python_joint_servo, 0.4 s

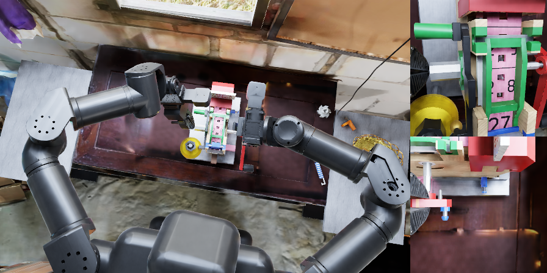R joints -91 -42 100 -111 -158 21 -72, 419 -98 195, 17 2 -99, 4 -100 -1, 10. L joints -93 39 -107 -97 48 44 -53, 415 89 147, -24 -34 -91, -97 5 24, 0. Camera 148 -8 1376, 19 3 -98, 16 -99 0
right.servo_j([-1.582, -0.740, 1.752, -1.930, -2.761, 0.372, -1.261])
right.gripper.move(0.010)
left.servo_j([-1.621, 0.675, -1.869, -1.701, 0.837, 0.765, -0.926])
left.gripper.move(0.000)

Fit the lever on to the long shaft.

right.servo_j([-1.582, -0.719, 1.752, -1.926, -2.766, 0.353, -1.267])
right.gripper.move(0.000)
